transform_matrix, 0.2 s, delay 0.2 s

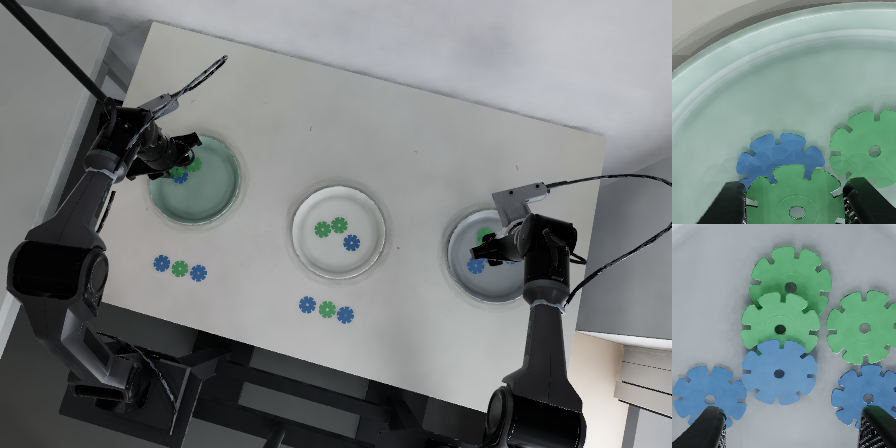R 406 -284 69, 0 1 -100, 51 -86 -1, 43. L 383 348 42, -3 -1 -100, 72 -70 -1, 32. Camera 224 -37 986, 15 6 -99, 29 -96 -1
right matrix: 0.861 0.508 -0.001 0.406 0.508 -0.861 0.008 -0.284 0.003 -0.008 -1.000 0.069; gripper: 0.043
left matrix: 0.698 0.715 -0.029 0.383 0.715 -0.699 -0.012 0.348 -0.029 -0.013 -1.000 0.042; gripper: 0.032

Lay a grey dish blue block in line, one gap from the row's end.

right matrix: 0.868 0.496 0.002 0.407 0.496 -0.868 0.008 -0.288 0.006 -0.006 -1.000 0.073
left matrix: 0.699 0.715 -0.015 0.386 0.715 -0.699 -0.006 0.349 -0.015 -0.007 -1.000 0.056; gripper: 0.025
